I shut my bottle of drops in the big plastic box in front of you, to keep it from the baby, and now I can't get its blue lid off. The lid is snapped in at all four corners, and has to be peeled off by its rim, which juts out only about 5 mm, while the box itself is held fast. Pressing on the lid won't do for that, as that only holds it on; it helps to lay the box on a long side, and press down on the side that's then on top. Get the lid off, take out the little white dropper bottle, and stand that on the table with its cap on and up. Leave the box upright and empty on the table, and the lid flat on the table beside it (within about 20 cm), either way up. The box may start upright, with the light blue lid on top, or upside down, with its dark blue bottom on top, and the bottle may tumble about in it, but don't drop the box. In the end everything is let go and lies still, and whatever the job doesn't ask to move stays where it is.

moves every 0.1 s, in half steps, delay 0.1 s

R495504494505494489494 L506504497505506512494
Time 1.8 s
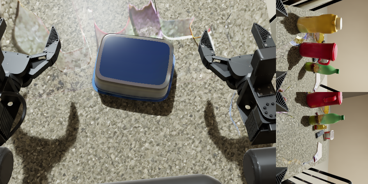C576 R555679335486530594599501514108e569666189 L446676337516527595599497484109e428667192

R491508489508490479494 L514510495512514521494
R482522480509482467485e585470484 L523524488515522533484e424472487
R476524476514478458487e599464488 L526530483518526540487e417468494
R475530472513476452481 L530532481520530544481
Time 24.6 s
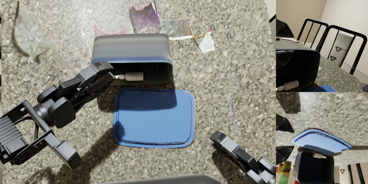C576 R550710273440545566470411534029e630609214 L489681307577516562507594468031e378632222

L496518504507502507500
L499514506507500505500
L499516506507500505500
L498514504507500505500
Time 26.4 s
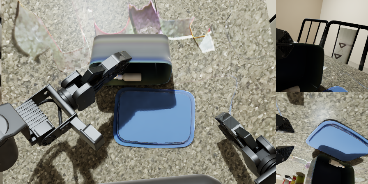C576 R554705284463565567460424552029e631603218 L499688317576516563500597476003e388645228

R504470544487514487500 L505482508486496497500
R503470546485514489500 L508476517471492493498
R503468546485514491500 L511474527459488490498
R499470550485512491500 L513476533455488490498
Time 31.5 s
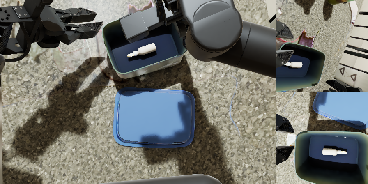C576 R530691330515599506465499594029e588623277 L479693341570559539555488418027e402653240

R444516505e447466535 L451484477503480494500
R473504511 L470486485504488496500
R481506508 L474488484502490496500
R481510508 L475484488502490496500
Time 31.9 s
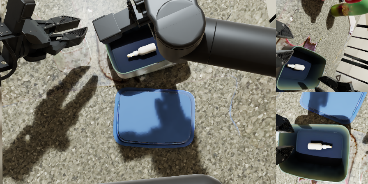C576 R519694331515599506465500594029e577621282 L471691337567557548564488424027e398655229

R478508506e474470519 L475486488502490496500
R487508507e480464518 L481488492502492498500
R497500512504500496500 L485490493502494498500
R501502510 L487488495502494498500
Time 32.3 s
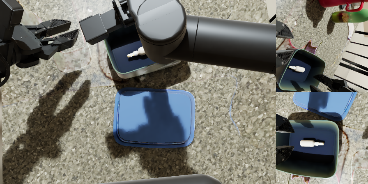C576 R512695331514599506464500593029e572619284 L466690334565556552569487429027e398655224

R503504508 L487488495502494498500
R501506508 L491488495
R503506506e487474511 L492490497502496496500
R503506506e489470511 L492490497502496496500
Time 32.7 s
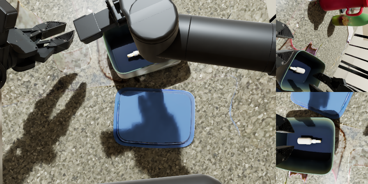C576 R509696331514599505464500593029e569619284 L463689333563555555571487431027e397656221

R511498511506502495500 L496490498
R517498510504504496500 L500490502
R521500508502504496500 L502490502
R521500508 L502490502
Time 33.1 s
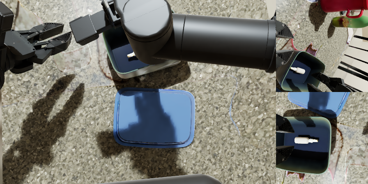C576 R508696331514599506464499593029e568617285 L462689333563555555572486432027e397656219

R519500506 L502490502
R519500506 L500490502
R513500507 L500494502
R508500503
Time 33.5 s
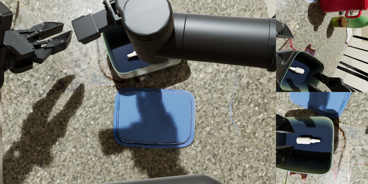C576 R509696332515599506465499594029e568616286 L462688333563554556572486432027e397656219

R504500502
hold
hold
hold
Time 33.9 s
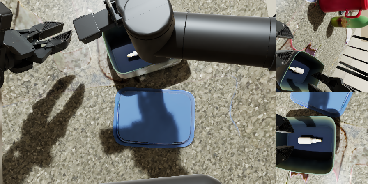C576 R510696332516599506465499594029e568616286 L462688333563554556572486432027e397656219

R500530502
R500560502500498498500
R502558496
R499556494
R500554498
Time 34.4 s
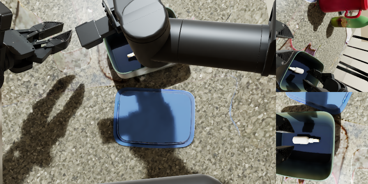C576 R510705333516598507465499594029e566620285 L462688333563554556572486432027e397656219

R501554494
R500532496
R500524496
R498526498
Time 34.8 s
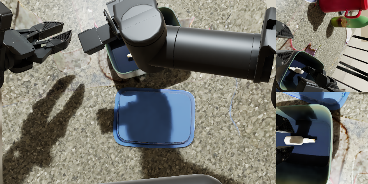C576 R510714333516598507465500594029e564625283 L462688333563554556572486432027e397656219

R500528498
R500522498
R500518498
R500518496
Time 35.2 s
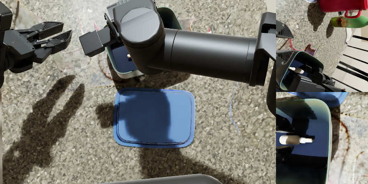C576 R510718333516598507465499594029e563627282 L462688333563554556572486432027e397656219

R500518496
R500518498
R498514498
R500508496500500500484
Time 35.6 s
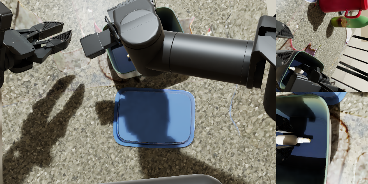C576 R510721333516598507465499594029e562628282 L462688333563554556572486432027e397656219

R500504498500500500484
R500502498500500500488
R500502498500500500494
R500502498500500500494
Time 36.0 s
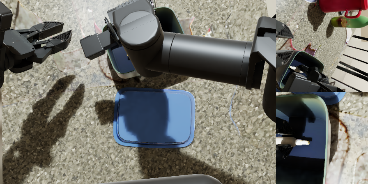C576 R510721333516598507465499594021e562629282 L462688333563554556572486432027e397656219

R500502498500500500494
R500502498498500500504
hold
hold
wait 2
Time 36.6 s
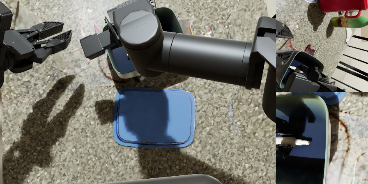C576 R510721333516598507465500594021e563628282 L462688333563554556572486432027e397656219

R500454498
R500406498500500502500
R503394510508508515500
R511410511511516527500
R519432506511520533500
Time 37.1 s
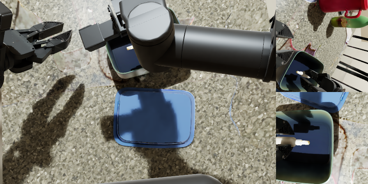C576 R511706332510599508469496595021e570623283 L462688333563554556572486432027e397656219

R515446505509522533500
R514454501507522533500
R514454503509520533500
R522460502509520533500
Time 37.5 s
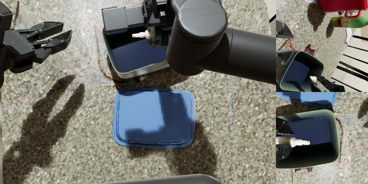C576 R514695333489598515486483598021e586626276 L462688333563554556572486432027e397656219

R526468501509520533500
R539482504509522533500
R545492504509522533500
R551498503509522531500
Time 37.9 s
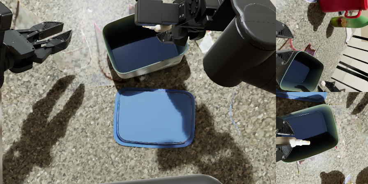C576 R520690335469591526505474597021e599633263 L462688333563554556572486432027e397656219

R550498501509522531500
R551498503507522533500
R553500503507522533500
R555500505509522531500
